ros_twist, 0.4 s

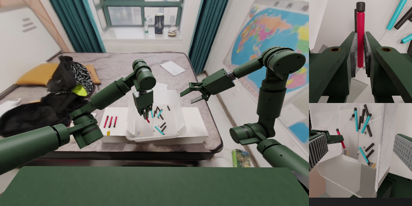R 508 -171 334, 13 64 -76, 5 -77 -64, 83. L 479 57 199, 0 0 -100, 53 -85 0, 8. Base. Head 0 50. Camera 116 1 756, 65 0 -76, 0 -100 0

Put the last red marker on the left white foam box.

right_twist: {linear: {x: 0.000, y: 0.000, z: 0.000}, angular: {x: 0.00, y: 0.00, z: 0.00}}
right_gripper: {position: 0.085}
left_twist: {linear: {x: 0.105, y: 0.293, z: 0.343}, angular: {x: 0.03, y: -0.30, z: -0.63}}
left_gripper: {position: 0.003}
cmd_vel: {linear: {x: 0.000, y: 0.000}, angular: {z: 0.002}}
head: {pan: 0.00, tilt: 0.00}
